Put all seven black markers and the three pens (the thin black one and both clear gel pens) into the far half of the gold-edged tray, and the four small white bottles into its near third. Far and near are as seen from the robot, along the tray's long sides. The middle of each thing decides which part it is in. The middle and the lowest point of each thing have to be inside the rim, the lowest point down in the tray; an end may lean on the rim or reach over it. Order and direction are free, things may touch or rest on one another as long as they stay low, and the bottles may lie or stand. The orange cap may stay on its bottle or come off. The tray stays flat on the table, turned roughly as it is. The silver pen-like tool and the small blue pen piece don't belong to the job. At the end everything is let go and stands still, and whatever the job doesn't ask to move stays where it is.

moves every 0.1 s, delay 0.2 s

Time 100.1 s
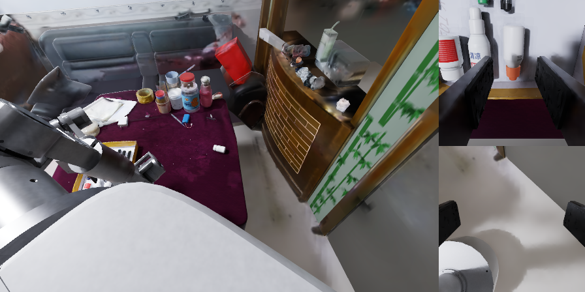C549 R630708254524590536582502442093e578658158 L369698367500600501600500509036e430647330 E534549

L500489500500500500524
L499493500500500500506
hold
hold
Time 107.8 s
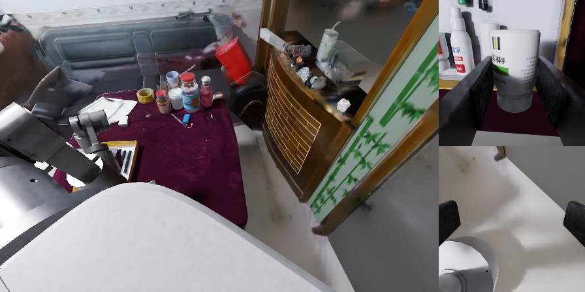C549 R630708254524590536582502442093e578658158 L379696368492600501599508509032e428654313 E534549

L500506499
L501512499
L501514499
L500514499
L500514499e509500497
L501514499e510500498
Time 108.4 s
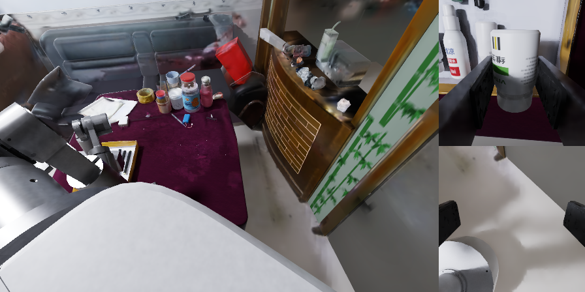C549 R630708254524590536582502442093e578658158 L379701367492600501599508509032e429655312 E534549

L501514500
L500509500
L500509500
L500513500
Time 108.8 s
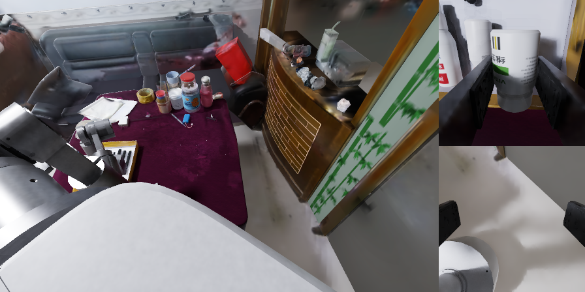C549 R630708254524590536582502442093e578658158 L379706367492600501599508509032e431655310 E534549

L500514499
L500514499
L500514500e507500498
L500508500e507499501
